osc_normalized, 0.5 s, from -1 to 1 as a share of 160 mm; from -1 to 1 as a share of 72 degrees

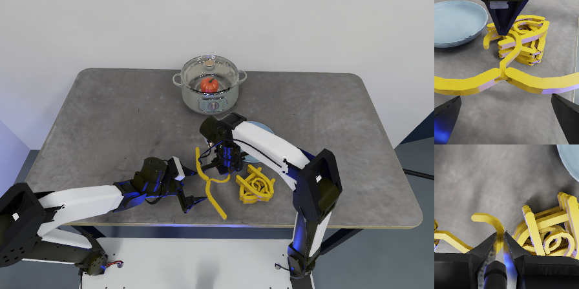R 255 -90 111, 1 -4 -100, 37 -93 4, 6. L 216 5 95, 29 -79 -53, -93 -36 2, 88. Camera -151 -42 852, 57 -1 -82, 0 -100 2

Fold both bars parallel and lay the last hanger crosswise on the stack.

[0.001, -0.002, -0.001, 0.002, 0.001, 0.000, 1.00, 0.098, -0.243, -0.006, 0.001, 0.001, -0.002, -0.76]
